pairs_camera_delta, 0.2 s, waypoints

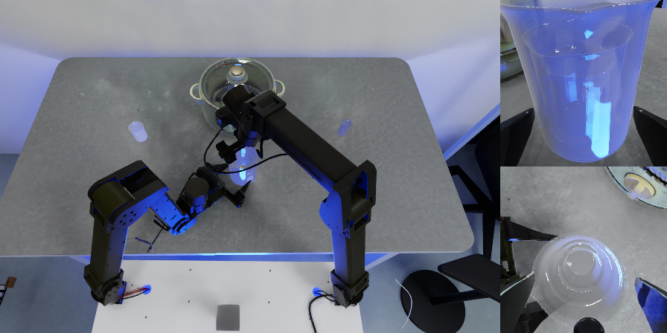R -19 -53 836, -18 25 95, 80 -52 29, 87. L -39 25 927, 66 -49 57, 73 61 -32, 87. Camera 859, 1 -48 -87

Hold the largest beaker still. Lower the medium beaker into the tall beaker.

R: position x=+4 y=+7 z=-11 rotation rx=+4.4 ry=-3.8 rz=+1.6 grip=+1 | L: position x=-14 y=+0 z=-27 rotation rx=+0.8 ry=+1.3 rz=-0.9 grip=+1
